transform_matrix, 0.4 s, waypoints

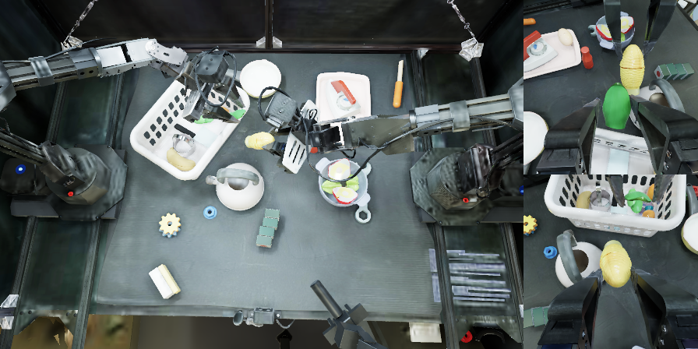R 52 -4 183, 26 67 -69, 93 -37 -1, 30. L 109 67 203, -26 -76 -60, -95 31 3, 31. Camera -279 -2 925, 32 2 -95, 2 -100 -1
right matrix: 0.261 0.931 0.255 0.052 0.643 -0.365 0.673 -0.004 0.720 -0.012 -0.694 0.183; gripper: 0.030
left matrix: -0.166 -0.951 -0.262 0.109 -0.574 0.309 -0.758 0.067 0.802 0.025 -0.597 0.203; gripper: 0.031

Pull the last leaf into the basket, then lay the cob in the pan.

right matrix: 0.181 0.921 0.346 0.180 0.457 -0.390 0.800 0.006 0.871 0.013 -0.491 0.213; gripper: 0.000
left matrix: -0.219 -0.974 0.058 0.168 -0.853 0.163 -0.497 0.137 0.474 -0.158 -0.866 0.146; gripper: 0.000
